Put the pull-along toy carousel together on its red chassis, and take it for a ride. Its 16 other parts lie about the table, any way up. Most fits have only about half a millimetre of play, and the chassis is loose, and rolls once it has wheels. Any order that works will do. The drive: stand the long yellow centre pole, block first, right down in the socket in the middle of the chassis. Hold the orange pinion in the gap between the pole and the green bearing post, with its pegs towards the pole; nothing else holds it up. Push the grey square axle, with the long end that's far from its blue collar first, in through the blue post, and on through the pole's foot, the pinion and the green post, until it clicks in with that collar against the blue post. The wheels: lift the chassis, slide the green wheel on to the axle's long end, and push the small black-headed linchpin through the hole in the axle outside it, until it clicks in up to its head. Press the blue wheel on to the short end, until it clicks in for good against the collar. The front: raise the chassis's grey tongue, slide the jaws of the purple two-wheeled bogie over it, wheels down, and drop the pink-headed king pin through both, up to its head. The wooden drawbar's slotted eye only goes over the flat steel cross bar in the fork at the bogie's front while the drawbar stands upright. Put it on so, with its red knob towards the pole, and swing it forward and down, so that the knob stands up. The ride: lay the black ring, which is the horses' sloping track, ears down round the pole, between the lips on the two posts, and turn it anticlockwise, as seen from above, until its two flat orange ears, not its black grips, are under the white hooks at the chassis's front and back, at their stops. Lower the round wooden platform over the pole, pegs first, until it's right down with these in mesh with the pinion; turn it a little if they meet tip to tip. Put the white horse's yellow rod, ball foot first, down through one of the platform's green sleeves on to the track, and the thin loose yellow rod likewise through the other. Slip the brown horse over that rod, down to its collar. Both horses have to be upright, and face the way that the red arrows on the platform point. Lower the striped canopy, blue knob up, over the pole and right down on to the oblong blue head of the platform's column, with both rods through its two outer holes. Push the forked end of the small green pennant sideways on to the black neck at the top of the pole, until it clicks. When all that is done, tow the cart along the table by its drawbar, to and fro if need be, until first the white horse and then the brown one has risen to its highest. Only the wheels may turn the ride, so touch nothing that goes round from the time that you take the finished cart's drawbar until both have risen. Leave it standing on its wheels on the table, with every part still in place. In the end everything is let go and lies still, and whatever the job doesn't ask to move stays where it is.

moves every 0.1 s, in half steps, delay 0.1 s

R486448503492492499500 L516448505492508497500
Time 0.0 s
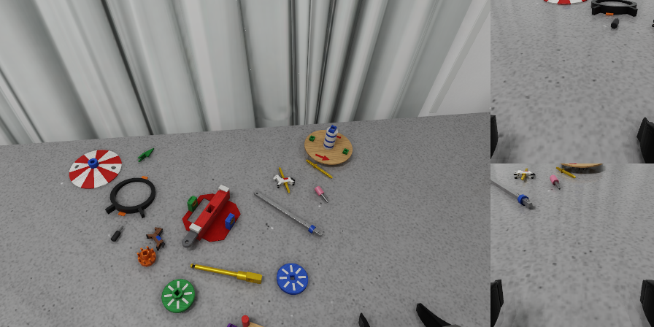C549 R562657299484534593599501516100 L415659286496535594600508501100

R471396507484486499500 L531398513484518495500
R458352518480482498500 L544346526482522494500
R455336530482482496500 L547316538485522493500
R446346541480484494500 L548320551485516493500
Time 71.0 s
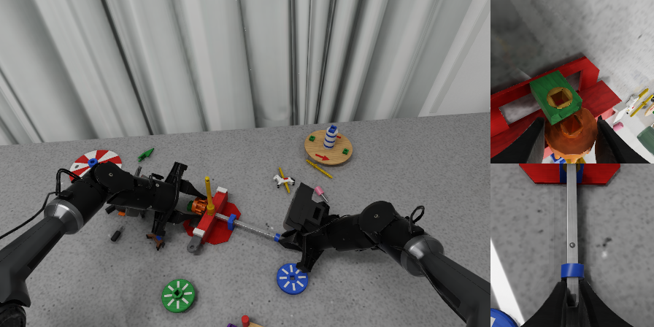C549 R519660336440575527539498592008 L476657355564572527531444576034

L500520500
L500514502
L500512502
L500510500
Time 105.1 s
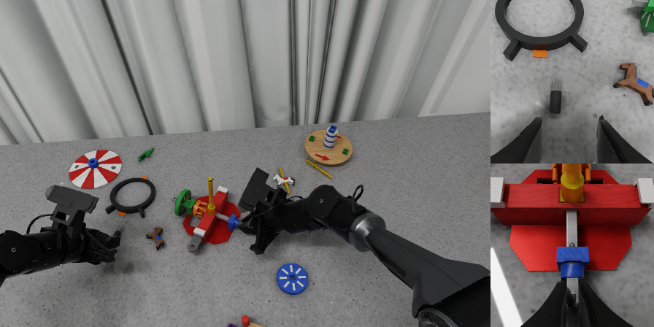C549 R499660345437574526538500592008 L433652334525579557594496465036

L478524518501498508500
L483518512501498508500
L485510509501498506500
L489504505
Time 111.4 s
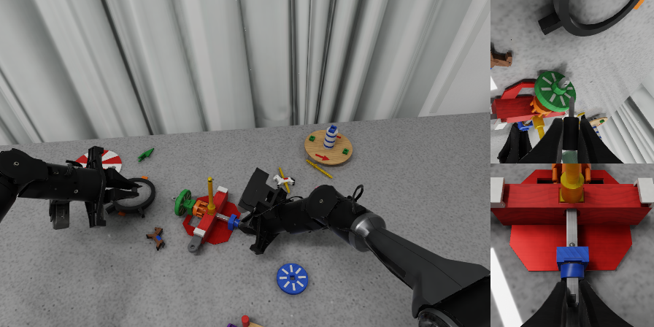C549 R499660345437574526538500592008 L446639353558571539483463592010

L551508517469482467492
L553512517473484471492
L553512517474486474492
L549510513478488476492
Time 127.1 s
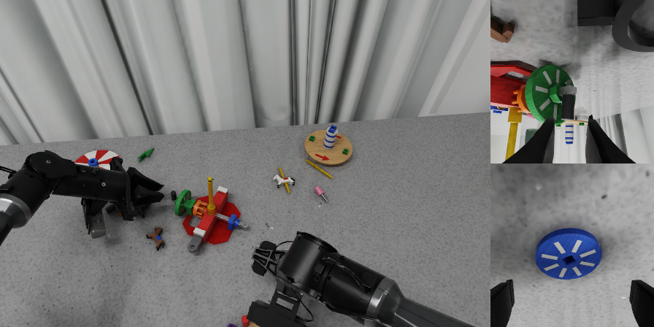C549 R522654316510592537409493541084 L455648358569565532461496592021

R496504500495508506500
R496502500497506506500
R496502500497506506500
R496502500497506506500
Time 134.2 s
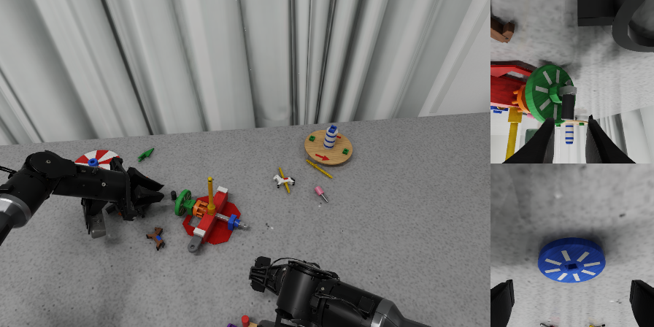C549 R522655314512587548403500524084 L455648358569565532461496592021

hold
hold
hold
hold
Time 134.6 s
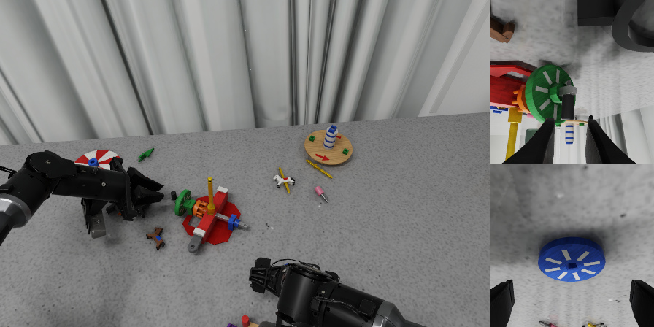C549 R522654314511586549403499523084 L455648358569565532461496592021

R500490504491514507500
R501478508484526517500
R499480510482532520500
R501492506480530518500
R500512504481522510500
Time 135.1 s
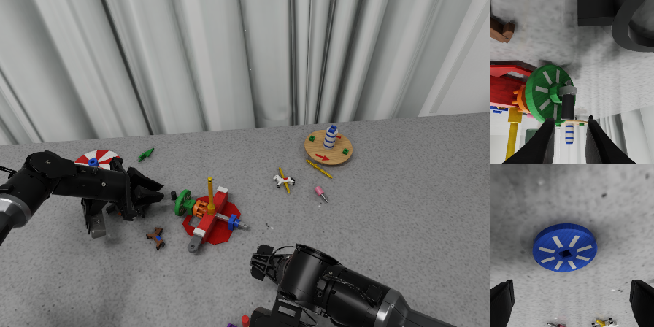C549 R521651316508590543407491537084 L455648358569565532461496592021

R498524504483518508500
R496522502487510505500
R496512500494506503500
R496506500496504502500
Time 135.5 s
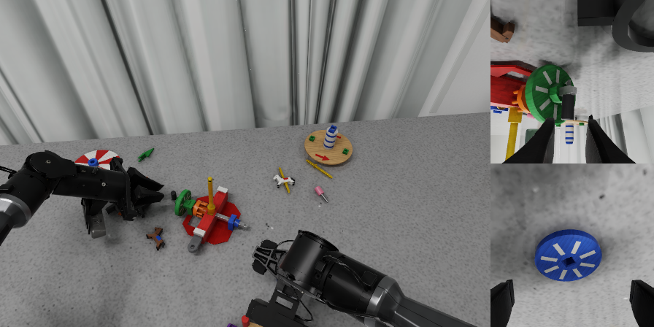C549 R522653316509592537410492543084 L455648358569565532461496592021

R496506500496504502500
R496506500496504502500
R496506500
R498504500
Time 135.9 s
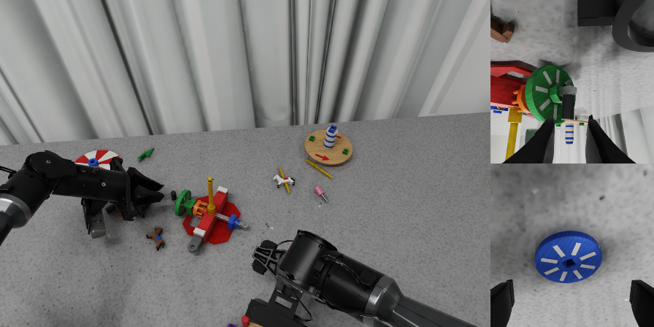C549 R522654316510593536410492543084 L455648358569565532461496592021

hold
hold
hold
hold
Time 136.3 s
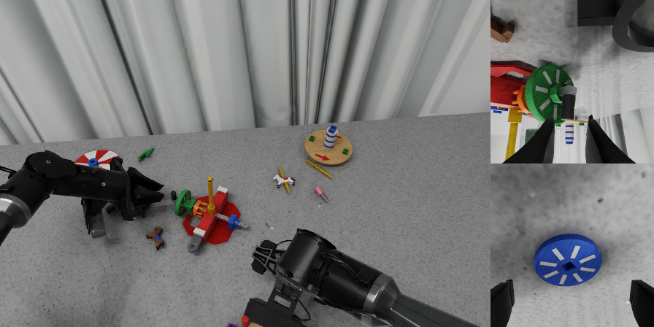C549 R522654316509593535411492545084 L455648358569565532461496592021

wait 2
R501490494509486493500
R501480490515474485500
R503482488520468482500
R505488488520466480500
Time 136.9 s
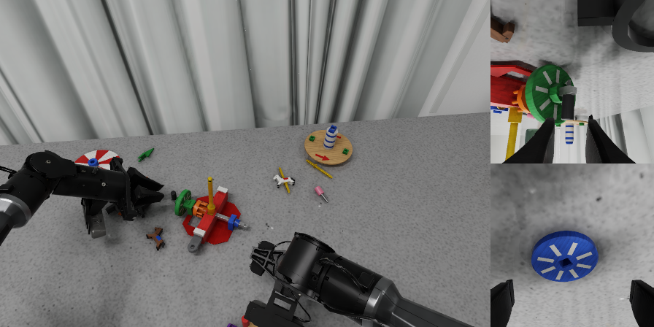C549 R521653316509591540408493539084 L455648358569565532461496592021

R507506493516472483500
R507518495511478485500
R504514498507486491500
R502506500507490495500
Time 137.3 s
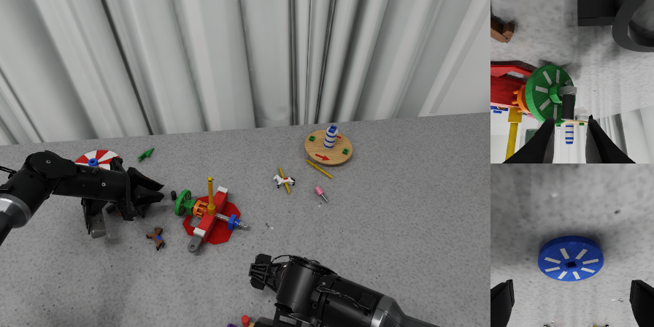C549 R522654314511588546404498527084 L455648358569565532461496592021

R502500500504492496500
R502500500504494496500
R502500500504494496500
R502500500504494496500
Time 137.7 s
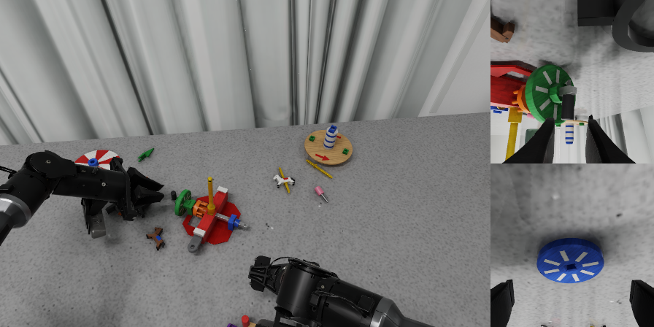C549 R522654314511587547403499525084 L455648358569565532461496592021

hold
hold
hold
hold
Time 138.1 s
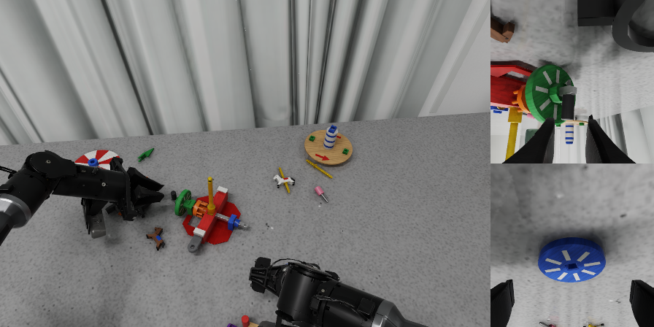C549 R522654314511587549403500523084 L455648358569565532461496592021

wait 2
R500488502491514509500
R500478504484530519500
R497478506482534522500
R500488504480532518500
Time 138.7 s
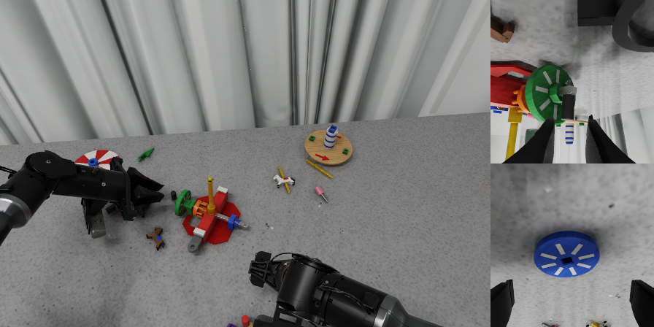C549 R521651315508589545406493533084 L455648358569565532461496592021

R498512502483524512500
R496526502485518509500
R496522500489512505500
R498514500492508503500
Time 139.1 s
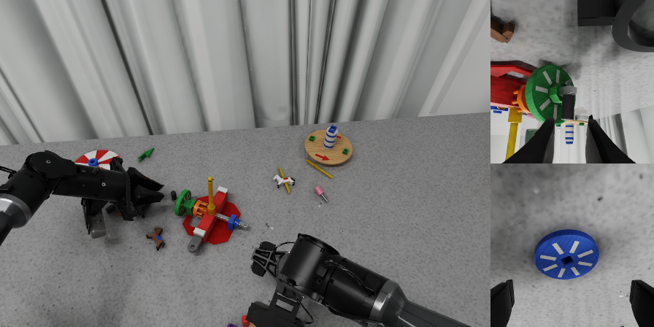C549 R521653315509592538409491541084 L455648358569565532461496592021

R496510500494506503500
R496508500496506504500
R496508500496504504500
R496506500496504504500
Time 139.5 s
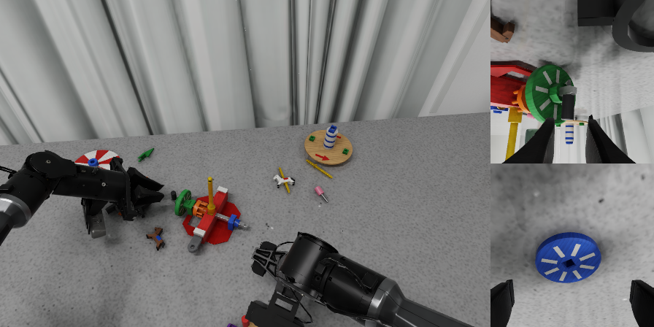C549 R522653315509593537410492543084 L455648358569565532461496592021

R496506500
R496504500
hold
hold
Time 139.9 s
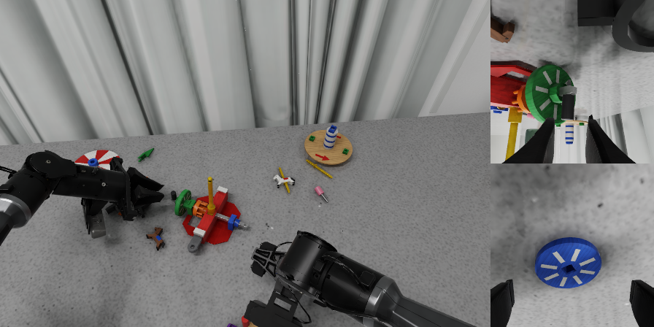C549 R521654315509593535411492544084 L455648358569565532461496592021

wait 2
R502488498509488493500
R504478496515476485500
R505486494518472482500
R507498493516472481500
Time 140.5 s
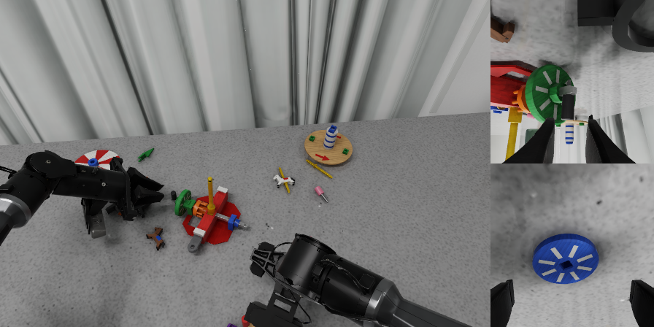C549 R521653315509592539408492539084 L455648358569565532461496592021

R509506495514478483500
R506506497511480487500
R504504496511480487500
R504500498509484491500
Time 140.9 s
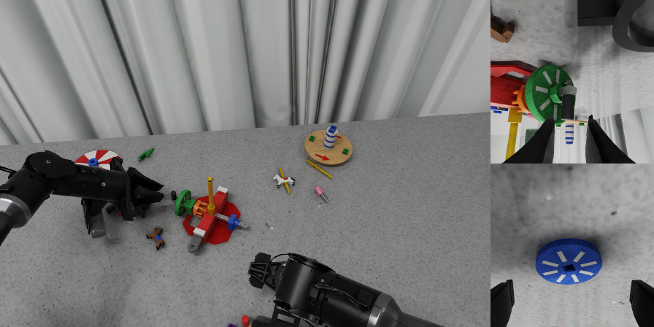C549 R521655314511589545404497529084 L455648358569565532461496592021

R504498498507490493500
R504494500504494496500
R506494499504494496500
R506494499504494496500
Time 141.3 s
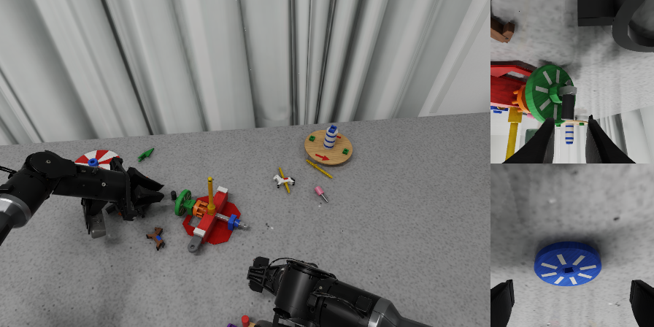C549 R521655314511588547403498526084 L455648358569565532461496592021

R506496501504494496500
R506496501502496496500
hold
hold
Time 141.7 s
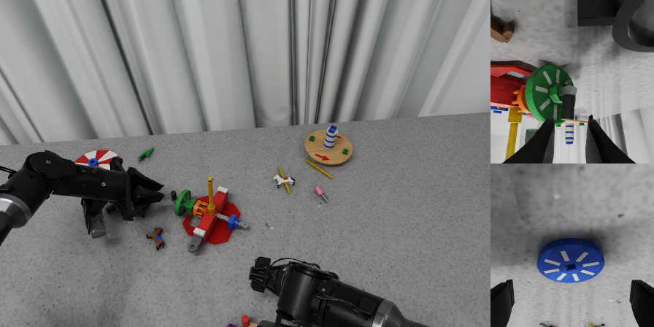C549 R522654314511587548403499524084 L455648358569565532461496592021

hold
hold
hold
R500490502493514507500
R500478504486526517500
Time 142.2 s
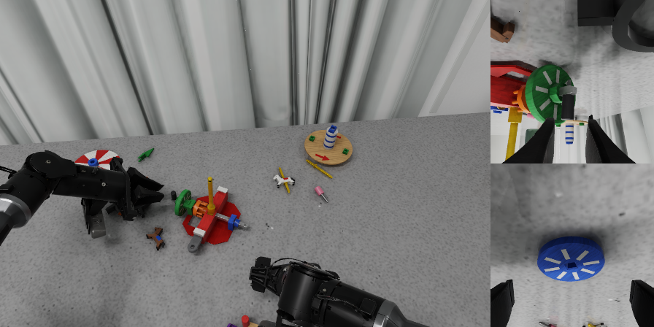C549 R522654314510587548403498524084 L455648358569565532461496592021

R497478506482532520500
R500488504480532518500
R498506502485524513500
R496516502487516509500
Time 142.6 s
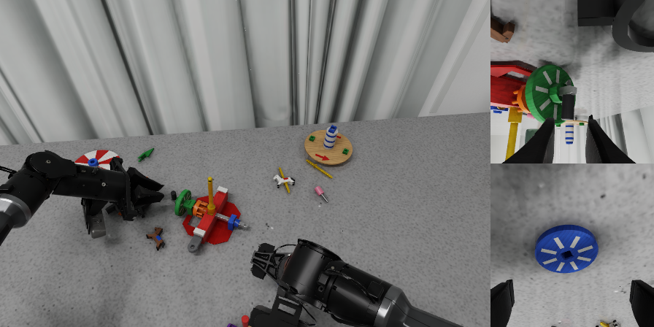C549 R522651315509591540408492538084 L455648358569565532461496592021

R494520501489512505500
R494518503491512505500
R494514501493510505500
R496508502495508506500
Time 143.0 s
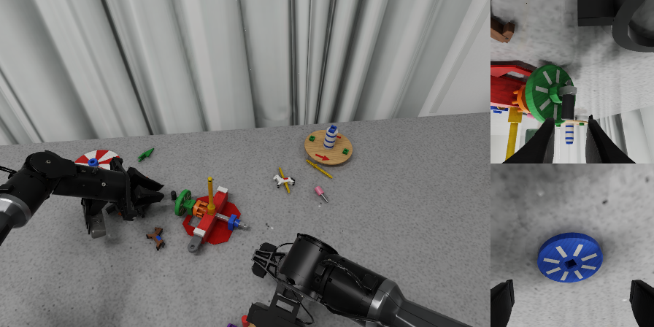C549 R522653315510592537409493541084 L455648358569565532461496592021

R494506501495506506500
R494506501496506504500
R494506501498506504500
R494504501498506504500
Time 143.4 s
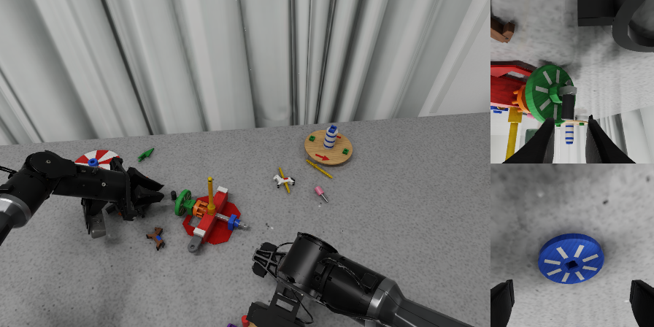C549 R522654315510593536410493542084 L455648358569565532461496592021

R494502501498504504500
R496500502
R496498502
R498498502
